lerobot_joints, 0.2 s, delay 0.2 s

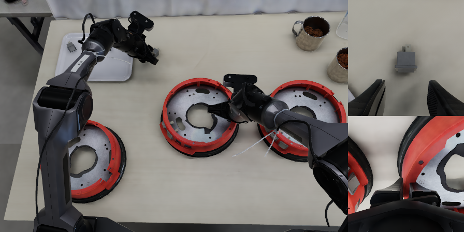R joints 35 110 -64 -16 37 50, 338 -104 63, 27 -2 -96, 5 100 0, 8. L joints -8 138 -110 -19 46 43, 550 176 54, 36 -27 -89, -62 -78 -1, 42. Camera 0 1 853, 38 8 -92, 6 -100 -7
{"right_j1.pos": 34.8, "right_j2.pos": 109.8, "right_j3.pos": -63.9, "right_j4.pos": -16.3, "right_j5.pos": 36.5, "right_j6.pos": 50.5, "right_grip.pos": 8, "left_j1.pos": -7.6, "left_j2.pos": 137.9, "left_j3.pos": -110.3, "left_j4.pos": -19.0, "left_j5.pos": 45.8, "left_j6.pos": 42.5, "left_grip.pos": 42}

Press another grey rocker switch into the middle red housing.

{"right_j1.pos": 35.4, "right_j2.pos": 110.7, "right_j3.pos": -63.0, "right_j4.pos": -16.4, "right_j5.pos": 36.5, "right_j6.pos": 50.6, "right_grip.pos": 0, "left_j1.pos": -7.6, "left_j2.pos": 138.7, "left_j3.pos": -110.1, "left_j4.pos": -19.8, "left_j5.pos": 45.0, "left_j6.pos": 42.8, "left_grip.pos": 43}
